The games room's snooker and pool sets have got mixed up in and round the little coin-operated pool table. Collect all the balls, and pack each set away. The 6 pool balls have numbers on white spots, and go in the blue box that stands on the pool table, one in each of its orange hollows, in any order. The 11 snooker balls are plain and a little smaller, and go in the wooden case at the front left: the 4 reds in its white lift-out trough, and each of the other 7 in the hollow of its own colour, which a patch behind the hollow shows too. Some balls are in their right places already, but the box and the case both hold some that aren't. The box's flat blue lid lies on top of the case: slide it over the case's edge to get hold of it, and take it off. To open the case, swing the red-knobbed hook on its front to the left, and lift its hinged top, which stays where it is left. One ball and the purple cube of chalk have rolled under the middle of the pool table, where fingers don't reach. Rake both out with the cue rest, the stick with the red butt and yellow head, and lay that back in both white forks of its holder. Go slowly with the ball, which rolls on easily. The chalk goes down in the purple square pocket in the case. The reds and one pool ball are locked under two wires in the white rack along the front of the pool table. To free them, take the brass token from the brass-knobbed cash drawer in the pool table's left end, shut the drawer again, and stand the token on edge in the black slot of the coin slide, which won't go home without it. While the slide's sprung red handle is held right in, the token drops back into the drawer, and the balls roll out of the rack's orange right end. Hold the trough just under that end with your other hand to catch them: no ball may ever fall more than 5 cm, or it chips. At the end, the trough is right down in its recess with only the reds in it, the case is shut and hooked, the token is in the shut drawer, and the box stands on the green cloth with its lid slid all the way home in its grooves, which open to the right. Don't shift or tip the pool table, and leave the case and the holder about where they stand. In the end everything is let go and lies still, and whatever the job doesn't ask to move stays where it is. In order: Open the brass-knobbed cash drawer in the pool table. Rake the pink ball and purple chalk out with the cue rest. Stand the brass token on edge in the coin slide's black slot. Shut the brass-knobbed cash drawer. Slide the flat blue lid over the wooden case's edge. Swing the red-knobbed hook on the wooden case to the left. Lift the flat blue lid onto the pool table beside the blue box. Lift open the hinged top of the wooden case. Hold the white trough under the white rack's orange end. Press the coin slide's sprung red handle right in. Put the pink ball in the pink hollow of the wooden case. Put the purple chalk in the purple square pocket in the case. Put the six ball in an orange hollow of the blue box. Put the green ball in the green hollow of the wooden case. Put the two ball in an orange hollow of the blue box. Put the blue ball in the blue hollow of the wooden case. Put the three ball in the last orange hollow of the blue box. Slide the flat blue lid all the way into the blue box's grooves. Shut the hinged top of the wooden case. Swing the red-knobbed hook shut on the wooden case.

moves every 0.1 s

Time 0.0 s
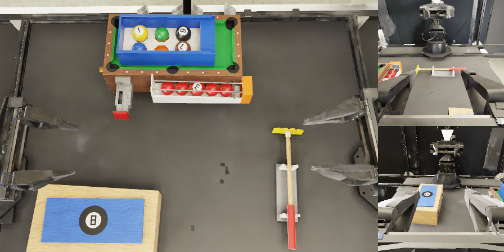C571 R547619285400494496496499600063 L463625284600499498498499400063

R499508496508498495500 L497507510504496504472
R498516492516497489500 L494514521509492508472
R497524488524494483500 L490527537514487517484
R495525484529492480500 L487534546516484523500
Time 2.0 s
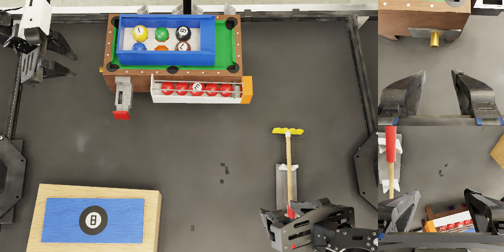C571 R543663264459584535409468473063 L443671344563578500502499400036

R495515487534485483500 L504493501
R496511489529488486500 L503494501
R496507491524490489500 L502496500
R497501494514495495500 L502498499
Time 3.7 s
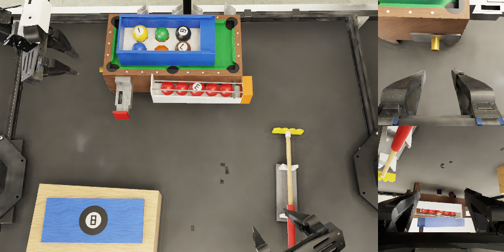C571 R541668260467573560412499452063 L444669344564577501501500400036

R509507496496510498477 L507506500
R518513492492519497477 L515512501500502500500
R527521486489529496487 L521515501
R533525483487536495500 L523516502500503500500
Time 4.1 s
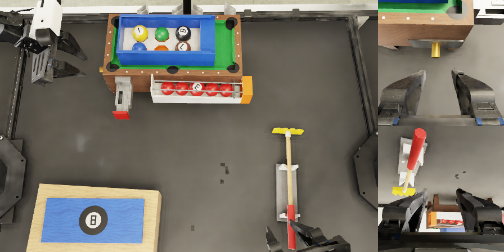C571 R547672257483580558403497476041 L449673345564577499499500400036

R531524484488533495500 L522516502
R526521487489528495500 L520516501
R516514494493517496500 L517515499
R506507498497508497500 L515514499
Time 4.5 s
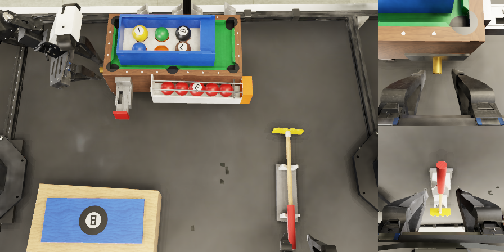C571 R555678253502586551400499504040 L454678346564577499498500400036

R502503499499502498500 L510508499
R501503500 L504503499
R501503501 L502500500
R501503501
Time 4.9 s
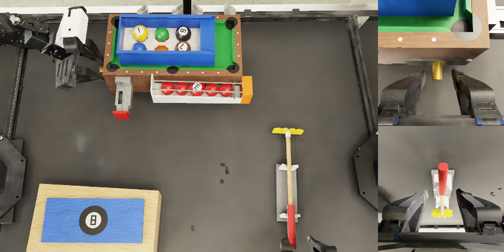C571 R555678253503586550400500506040 L457680346564577499498500400036

R500502501
hold
hold
hold
hold
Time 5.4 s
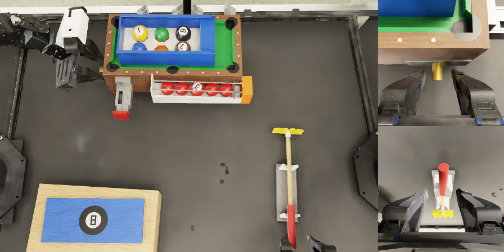C571 R556679253504586550400501507040 L457680346564577499498500400036

R499509502500501501500 L500500499500500500464
R499519504 L500500499500500500464
R500524505 L500499500500500500479
R502524505 L500500498500501500489
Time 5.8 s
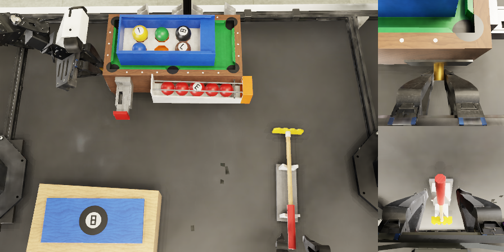C571 R555684253504587549400500507040 L457680346564577499498500400012

R502516504 L500500498500501500489
R502508503 L500500499500501500489
R502503503
R503502504
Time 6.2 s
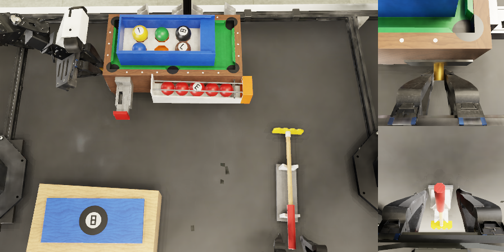C571 R554687253504587549400500507040 L457680346564577499498500400012

R503502503
R503502503
R502501502
R502501502
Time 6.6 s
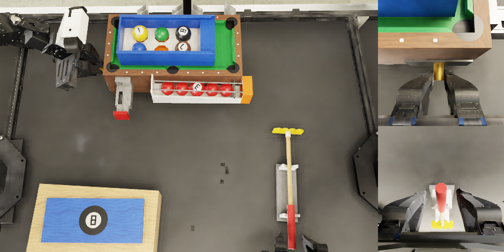C571 R555687254504587550400500507040 L457680346564577499498500400012

hold
hold
hold
R500500500500500501460 L492500499
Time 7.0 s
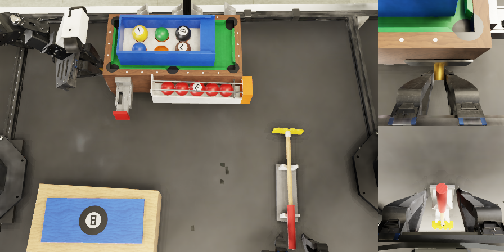C571 R555687254504586550400500507040 L457680346564577499498500400012

R500499500500500501460 L483500500
R500499499500500500474 L476499500
R500499499500500500488 L473500501500498500490
R500499499500499500488 L472500501
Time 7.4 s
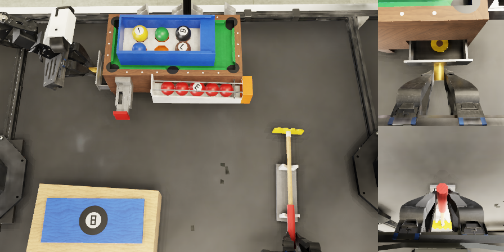C571 R555687254504586550400500508013 L451680346564577498496500400012

R500499499499500500488 L472500501
L472499502
L473499502499497500490
L482500501499497500490
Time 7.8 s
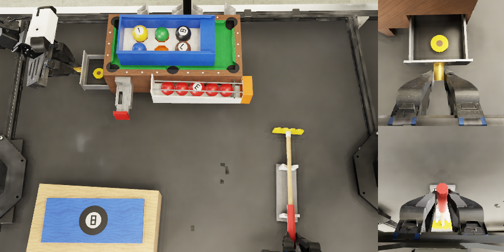C571 R555687254504586550400500508013 L442680346564577497496500400012

L490499502500497500490
L495499501500497500490
L496499501500497500490
L497499501500497500490
L497499501500497500490
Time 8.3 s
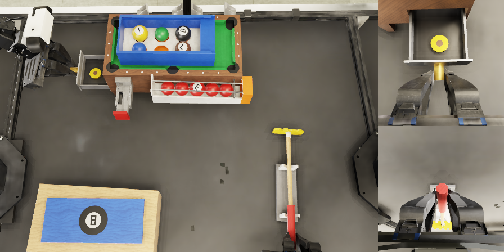C571 R555687254504587550400500508013 L440680346564577498496500400012

L498499502500497500490
L499500502
hold
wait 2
R499488500 L500499501499499499523
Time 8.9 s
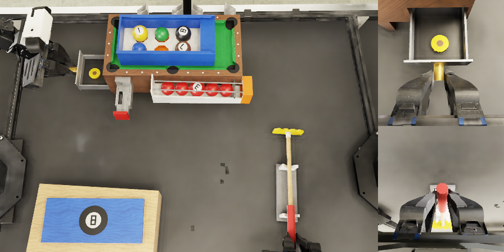C571 R555687254504587550400500508013 L440680346564577499498500400014

R499476500 L500499501500499499523
R491464503499496500490 L500500500500500500518
R482458507498492500490 L498503500
R472457512496489501490 L498490500
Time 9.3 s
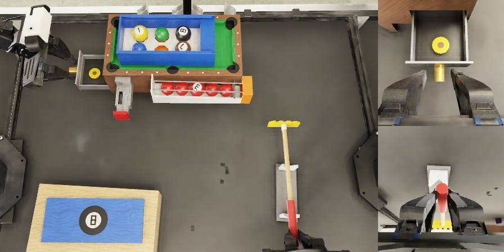C571 R552675256502588548400502501013 L440679346564576499499500400034

R467459515495487501490 L499477500
R467475514494486501490 L505474501501501507500
R469491513494486501490 L510478502502501513500
R473514509494486501490 L519488500503503522500
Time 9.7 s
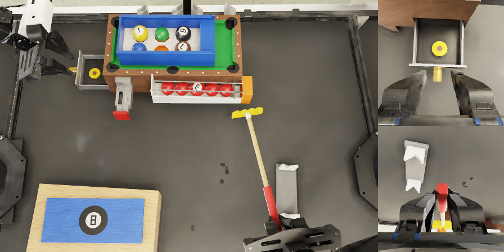C571 R542669261494591541401502483013 L441672346556583498502497400034

R477530507494486501490 L524494500504504529500
R484536506496488500490 L525500501504505531500
R489536505497490499490 L523504502504505530500
R494523503499494499490 L517507503504504525500
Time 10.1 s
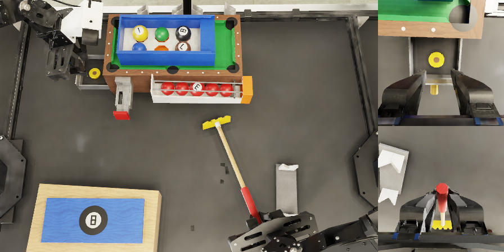C571 R536677263488593534405499470013 L448672345527596498502497400034

R498512502 L513510504504504521500
R500506500 L508506504503503512500
R501505501 L505502504503503505500
R501505501 L504498504502502501500
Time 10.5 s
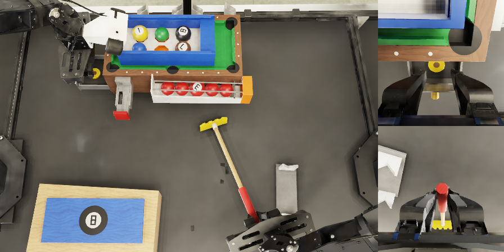C571 R536680263488593534405499469013 L450675345509600499500499400034

R501503500 L505498503
L505498503
L505498503
L504499502
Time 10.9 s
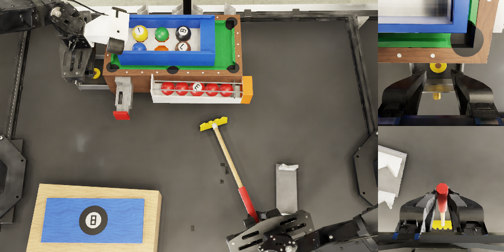C571 R536681263489593534405500468013 L450675345509600500499500400034

L503499501
hold
hold
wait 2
R499502511501500501490 L499507500
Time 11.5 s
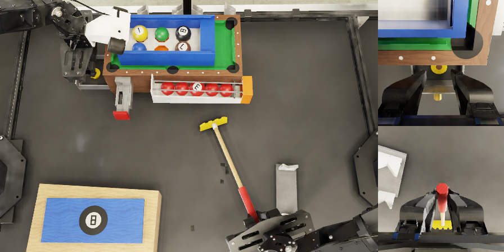C571 R536681263488593535405500468013 L451675346509600500499501400034

R497505523502500502490 L498514500
R495507534504500502490 L497518499
R494506540504500502490 L496519497
R494506542504500502490 L496514497
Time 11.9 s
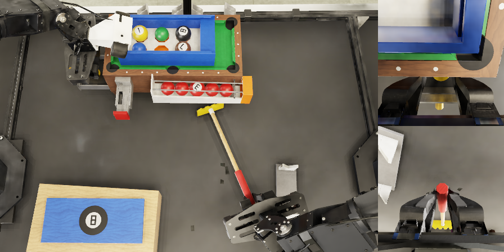C571 R535684273487591538405500467013 L452679346510600501499502400034

R494505542504500503490 L496508497
R493504542503500502490 L496505496
R493502541503500502490 L496504496
R493502542503500502490 L496504497
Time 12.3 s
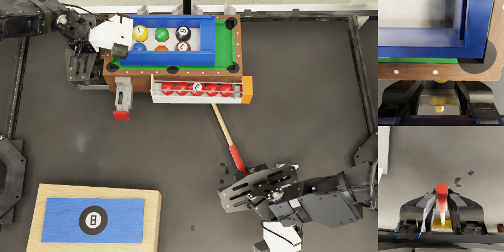C571 R533686287485590542405500467013 L452680346510600501499502400034

R494502542 L496504497
R494502542 L497502498
R494502542502500501490 L498501499
R495503538
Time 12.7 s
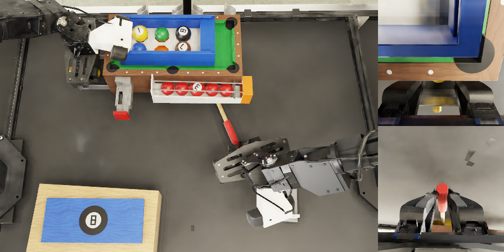C571 R530687303484588544406499467013 L451681345509600500498501400034

R496504534502500500490
R495503521501496500490
R494501509501493500490
R493500502500490500490
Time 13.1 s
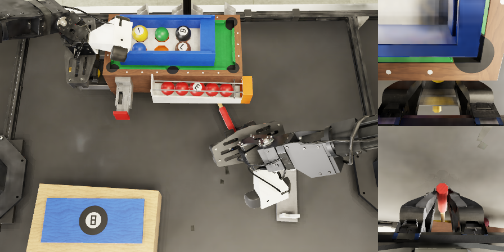C571 R528688310481588544407500462013 L451681345509600500498500400034

R492499499500490500490
R493499500500490500490
R492498501500490501490
R492498502500490501490
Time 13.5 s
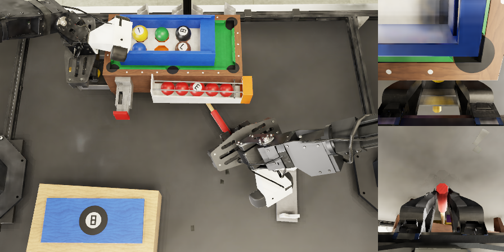C571 R526688309477588542413500451013 L451681345509600500498500400034

R492497501500490501490
R499496496500494501490
R505496490
R509495485
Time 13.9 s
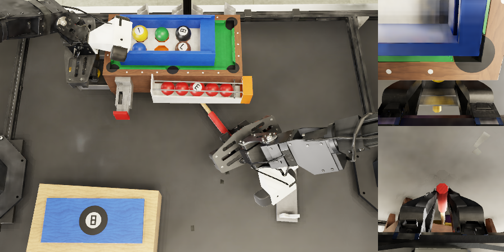C571 R526688308473588540417500445013 L451681345509600500498500400034

R511495481499499500490
R514494476
R517494474498500499490
R519494470
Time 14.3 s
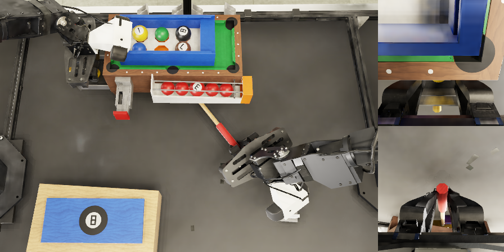C571 R530687301473588539417500444013 L451681345509600500498500400034

R520494470498500499490
R520494470498500499490
R520494470497501499490
R521494470497501499490
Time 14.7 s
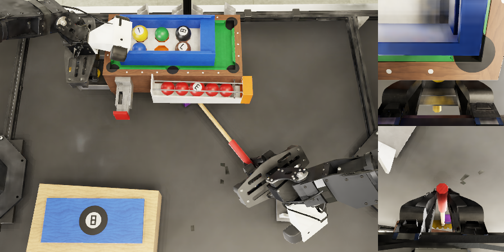C571 R537684290475590536417499444013 L451681345509600500498500400034

R521494470498501498490
R521495470498500498490
R521495470498500498490
R521494470497500498490
